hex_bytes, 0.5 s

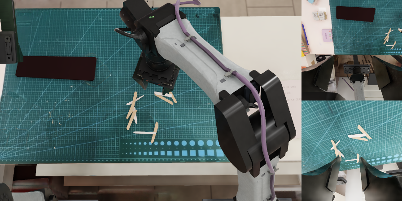R 3 769 306, 4 100 9, 94 -1 -33, 43. L -287 544 277, 1 89 45, 100 -2 2, 87. Camera 850, -1 94 33, 100 1 0

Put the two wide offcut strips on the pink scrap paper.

78A6CF9197E278786A91F800800800800800800000
